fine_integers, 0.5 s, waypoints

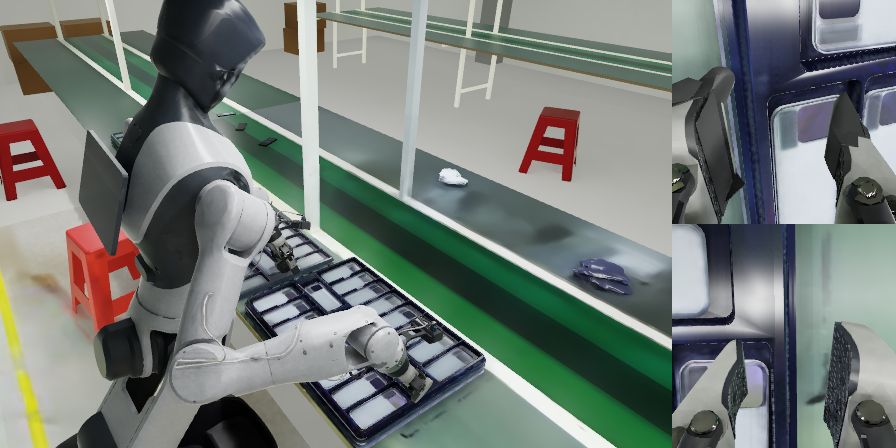R 265 -514 93, 53 -8 -84, -2 -100 9, 37. L 277 32 90, 29 -37 -88, -5 -93 37, 38. Camera -329 -1028 957, 51 70 -50, 81 -59 0
26506,-51394,9289,29351,124,8420,3702,27682,3178,9031,27264,150,4138,3793

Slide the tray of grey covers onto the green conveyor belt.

15586,-51136,7507,29348,-203,8254,2388,18401,3409,6806,27248,161,4281,2645
